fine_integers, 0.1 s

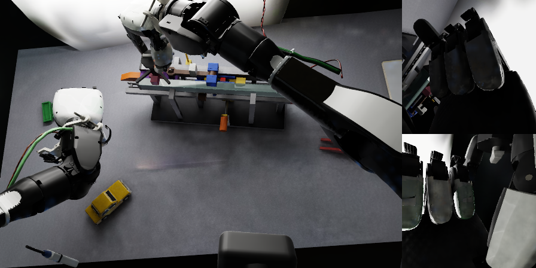R 487 219 224, -55 54 -64, -72 -69 3, 38, tips 48 105 70, 50 42 75, 23 76 8, 36 74 -7, 49 74 -22. L 357 354 139, 18 -21 -96, 94 31 11, 29, tips 27 -107 64, 26 -52 66, 13 -81 2, 28 -79 -10, 44 -78 -23. Camera 142 22 852, 28 12 -95, 7 -99 -11
48717,21889,22430,-23878,10358,11306,3809,4753,10476,7014,5031,4201,7546,2319,7568,826,3571,7439,-717,4889,7449,-2219,35740,35404,13927,16954,23100,-964,2931,2667,-10676,6393,2623,-5195,6646,1278,-8067,249,2832,-7934,-1027,4408,-7801,-2298

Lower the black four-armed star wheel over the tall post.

48728,21876,22311,-23866,10382,11310,5625,4705,10911,7089,5024,3855,7640,2325,7569,831,3570,7439,-718,4888,7449,-2220,35741,35398,13917,16957,23095,-962,3536,2667,-10655,6391,2620,-5279,6622,1280,-8068,252,2840,-7934,-1016,4408,-7801,-2299
